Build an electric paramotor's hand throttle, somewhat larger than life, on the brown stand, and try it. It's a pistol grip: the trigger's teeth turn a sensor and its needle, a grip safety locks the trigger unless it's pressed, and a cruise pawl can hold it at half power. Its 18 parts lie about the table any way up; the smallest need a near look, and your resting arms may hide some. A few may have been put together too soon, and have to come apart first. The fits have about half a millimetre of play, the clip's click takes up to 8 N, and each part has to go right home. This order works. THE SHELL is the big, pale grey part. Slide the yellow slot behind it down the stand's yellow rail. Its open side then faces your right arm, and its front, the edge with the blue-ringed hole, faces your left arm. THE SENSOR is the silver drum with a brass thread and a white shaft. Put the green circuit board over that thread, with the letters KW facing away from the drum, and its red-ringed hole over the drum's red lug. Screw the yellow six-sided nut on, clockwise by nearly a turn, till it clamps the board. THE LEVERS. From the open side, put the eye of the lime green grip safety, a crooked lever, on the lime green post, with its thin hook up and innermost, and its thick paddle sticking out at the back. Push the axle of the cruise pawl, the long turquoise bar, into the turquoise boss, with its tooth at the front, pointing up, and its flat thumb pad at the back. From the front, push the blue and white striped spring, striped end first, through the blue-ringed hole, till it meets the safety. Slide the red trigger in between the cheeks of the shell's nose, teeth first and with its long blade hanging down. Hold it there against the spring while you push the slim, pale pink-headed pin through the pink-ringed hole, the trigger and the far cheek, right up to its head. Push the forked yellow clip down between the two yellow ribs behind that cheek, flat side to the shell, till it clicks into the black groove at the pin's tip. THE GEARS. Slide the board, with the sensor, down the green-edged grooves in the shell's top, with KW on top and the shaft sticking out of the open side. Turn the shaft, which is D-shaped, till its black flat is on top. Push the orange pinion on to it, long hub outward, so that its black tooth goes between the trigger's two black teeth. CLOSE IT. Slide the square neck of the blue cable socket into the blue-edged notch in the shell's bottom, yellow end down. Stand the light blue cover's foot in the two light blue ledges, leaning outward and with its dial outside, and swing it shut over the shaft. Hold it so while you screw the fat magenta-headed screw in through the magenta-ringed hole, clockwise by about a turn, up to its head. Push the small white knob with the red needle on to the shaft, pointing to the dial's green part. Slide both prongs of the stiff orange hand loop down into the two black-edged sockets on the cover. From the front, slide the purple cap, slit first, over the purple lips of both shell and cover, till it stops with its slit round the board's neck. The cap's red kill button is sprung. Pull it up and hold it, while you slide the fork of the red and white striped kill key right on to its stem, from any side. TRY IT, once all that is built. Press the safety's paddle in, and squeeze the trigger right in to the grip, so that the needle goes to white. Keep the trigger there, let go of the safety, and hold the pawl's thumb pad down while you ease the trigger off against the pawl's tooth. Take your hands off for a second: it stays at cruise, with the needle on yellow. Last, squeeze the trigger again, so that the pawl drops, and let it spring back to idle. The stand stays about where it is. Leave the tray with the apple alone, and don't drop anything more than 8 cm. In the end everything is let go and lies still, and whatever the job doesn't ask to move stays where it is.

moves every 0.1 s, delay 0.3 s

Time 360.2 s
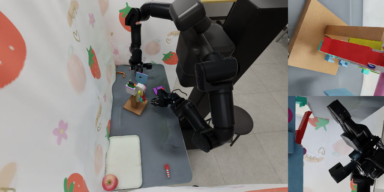C556 R497693416524499403514401504030e499613495 L518722388424562522517487598013e587655301

R497500491496505498490 L500504510497500503500
R499504490498503499490 L500502503
R500505490
R500504491499501499490
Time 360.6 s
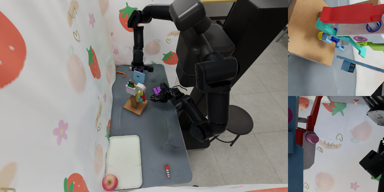C556 R494689412510487401511402515030e502618497 L517724397416553514516499599013e588662313

R499504492
R499504493498501500490
R499503493e504510499
R500504493e505509500
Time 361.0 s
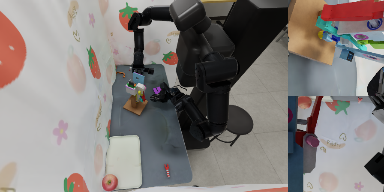C556 R494691408508485401510402516030e502621496 L517724397416553514516500599013e588662314

R500502496
hold
hold
hold
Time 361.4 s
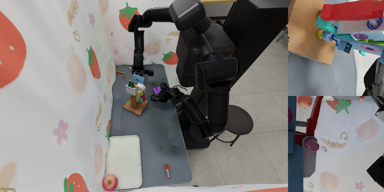C556 R493692405507483402510402517030e503624495 L517724397416553514516500599013e588663314

hold
R501501500
R501502500500500499490
R500503500
R499503499
R499503499
R500503499
